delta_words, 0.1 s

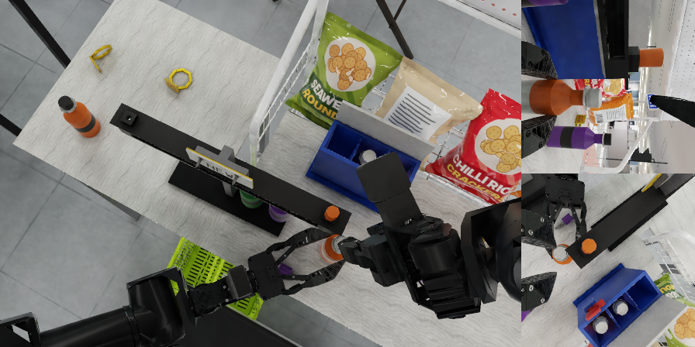R 155 745 103, -13 95 27, 91 1 41, 33. L 141 888 103, 93 3 37, 37 0 -93, 46. Camera 975, 0 96 26, 100 0 0

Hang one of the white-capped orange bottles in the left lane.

R tipaway 0 close 1 L left 2 up 19 near 5 tipaway 0 close 10
